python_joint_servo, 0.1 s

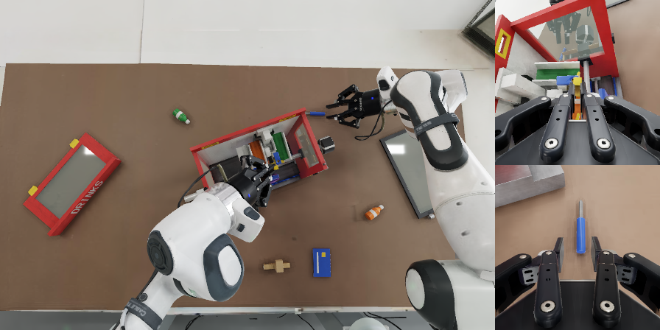R joints 3 48 -9 -72 57 109 -117, 751 -271 37, 3 71 -70, 100 -3 2, 33. L joints -105 9 59 -121 -66 169 94, 538 -51 223, 47 -58 -66, -88 -31 -36, 9. Camera 451 20 890, 14 -2 -99, 0 -100 2
right.servo_j([0.045, 0.839, -0.157, -1.263, 0.992, 1.911, -2.033])
right.gripper.move(0.033)
left.servo_j([-1.840, 0.149, 1.035, -2.109, -1.155, 2.944, 1.641])
left.gripper.move(0.009)

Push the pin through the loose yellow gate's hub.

right.servo_j([0.054, 0.860, -0.154, -1.248, 0.993, 1.930, -2.014])
left.gripper.move(0.000)
